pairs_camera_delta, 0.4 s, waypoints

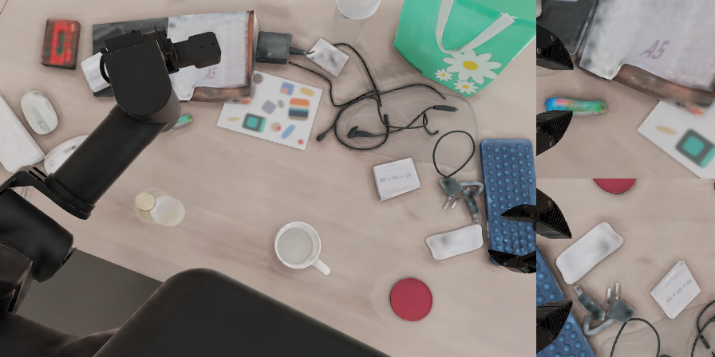R 450 110 838, -33 0 94, 41 -90 15, 69. L -213 -157 907, -4 17 98, 33 93 -15, 47. Camera 940, 0 -17 -99

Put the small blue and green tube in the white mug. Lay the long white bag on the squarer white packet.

R: position x=-26 y=+11 z=+30 rotation rx=-2.7 ry=+7.6 rz=-23.7 grip=-1 | L: position x=+33 y=+15 z=+13 rotation rx=-3.1 ry=-6.4 rz=+4.4 grip=-1
